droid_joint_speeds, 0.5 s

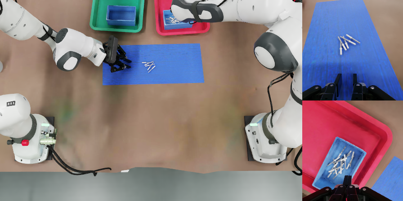R joints 41 28 -6 -108 3 138 89, 518 -151 106, 2 1 -100, -82 -57 -2, 2. L joints 16 51 -42 -144 46 196 40, 314 104 17, -7 -69 -72, -99 11 0, 24. Camera -158 -23 1257, 23 1 -97, 0 -100 -1

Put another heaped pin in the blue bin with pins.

[-0.01, 0.15, -0.05, 0.07, 0.07, 0.07, 0.24, 1.00, 0.00, 0.00, 0.00, 0.00, 0.00, 0.00, 0.00, 0.72]
